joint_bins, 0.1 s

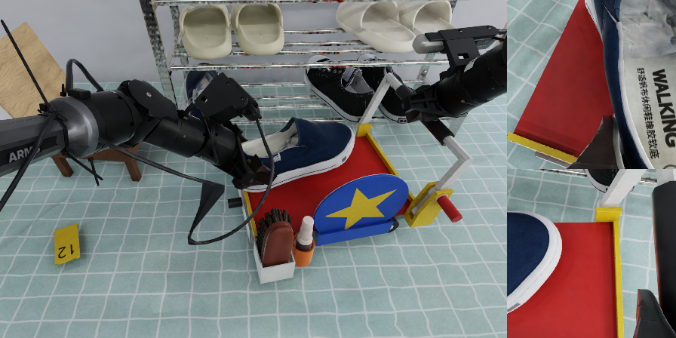R joints 5 98 -82 5 44 -8, 450 -240 205, 56 10 -82, 19 -98 1, 26. L joints -22 102 -73 -50 41 75, 385 41 159, 30 -65 -70, -89 -45 3, 70. Camera 6 48 538, 69 0 -72, -1 -100 -1

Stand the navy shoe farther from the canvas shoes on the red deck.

128 128 128 128 128 128 66 128 130 128 124 131 136 74
